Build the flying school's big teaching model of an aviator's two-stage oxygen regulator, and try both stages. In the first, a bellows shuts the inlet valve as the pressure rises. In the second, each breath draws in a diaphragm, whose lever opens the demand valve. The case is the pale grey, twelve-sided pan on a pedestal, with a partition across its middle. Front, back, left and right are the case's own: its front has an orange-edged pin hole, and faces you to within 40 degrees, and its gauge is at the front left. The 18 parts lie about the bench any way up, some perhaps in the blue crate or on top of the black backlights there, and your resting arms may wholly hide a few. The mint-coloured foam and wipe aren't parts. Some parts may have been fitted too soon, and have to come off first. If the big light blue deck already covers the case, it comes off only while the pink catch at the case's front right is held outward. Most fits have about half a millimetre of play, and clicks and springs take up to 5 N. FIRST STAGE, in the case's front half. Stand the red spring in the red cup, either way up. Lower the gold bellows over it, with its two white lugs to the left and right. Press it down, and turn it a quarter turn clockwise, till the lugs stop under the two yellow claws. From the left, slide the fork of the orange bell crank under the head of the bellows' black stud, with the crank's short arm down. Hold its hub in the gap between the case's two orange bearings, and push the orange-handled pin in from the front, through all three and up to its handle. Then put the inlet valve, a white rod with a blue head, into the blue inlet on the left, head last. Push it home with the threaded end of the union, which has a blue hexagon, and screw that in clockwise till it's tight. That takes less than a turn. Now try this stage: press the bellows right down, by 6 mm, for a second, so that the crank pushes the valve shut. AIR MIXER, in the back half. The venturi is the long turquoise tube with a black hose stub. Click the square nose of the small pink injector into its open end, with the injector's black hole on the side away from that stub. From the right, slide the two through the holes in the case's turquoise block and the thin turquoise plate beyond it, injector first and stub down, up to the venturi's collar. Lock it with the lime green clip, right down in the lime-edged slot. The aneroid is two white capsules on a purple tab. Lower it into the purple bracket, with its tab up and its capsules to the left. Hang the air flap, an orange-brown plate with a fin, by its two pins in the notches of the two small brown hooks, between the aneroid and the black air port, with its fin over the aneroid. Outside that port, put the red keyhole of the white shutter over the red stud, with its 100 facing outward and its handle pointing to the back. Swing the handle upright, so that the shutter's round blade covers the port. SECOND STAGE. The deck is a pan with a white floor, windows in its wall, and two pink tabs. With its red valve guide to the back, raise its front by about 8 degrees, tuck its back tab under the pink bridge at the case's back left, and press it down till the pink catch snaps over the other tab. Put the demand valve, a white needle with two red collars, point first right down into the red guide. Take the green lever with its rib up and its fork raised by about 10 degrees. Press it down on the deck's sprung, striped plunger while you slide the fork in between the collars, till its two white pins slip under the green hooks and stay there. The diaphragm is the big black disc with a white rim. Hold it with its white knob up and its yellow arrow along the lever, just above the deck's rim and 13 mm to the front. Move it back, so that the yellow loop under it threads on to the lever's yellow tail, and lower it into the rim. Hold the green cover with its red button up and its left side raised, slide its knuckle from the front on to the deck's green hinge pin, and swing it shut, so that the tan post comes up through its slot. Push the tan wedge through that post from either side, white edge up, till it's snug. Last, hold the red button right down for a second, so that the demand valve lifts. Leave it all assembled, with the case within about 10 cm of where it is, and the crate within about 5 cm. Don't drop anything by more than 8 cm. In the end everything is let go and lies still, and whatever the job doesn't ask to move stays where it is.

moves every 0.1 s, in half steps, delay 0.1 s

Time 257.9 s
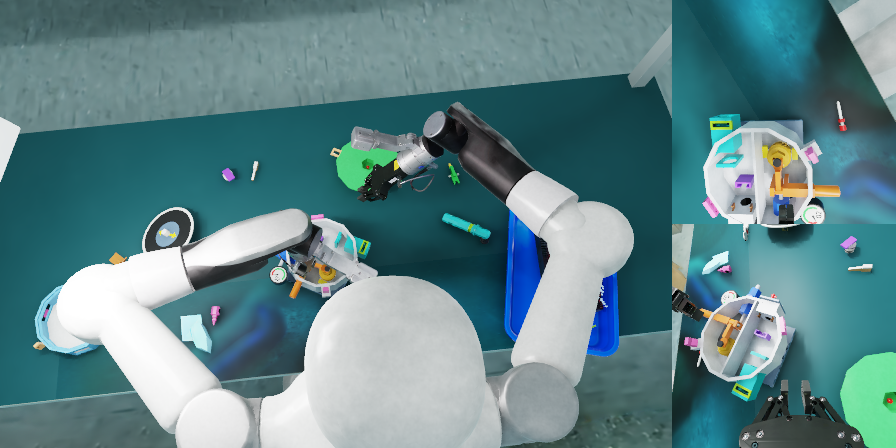C569 R509771371436575484501521598016e595701319 L481776332505600507455509411000e405703299

L534526502492500506500e548480536
L530524507496500506500
L528520503496500504500
L518514501
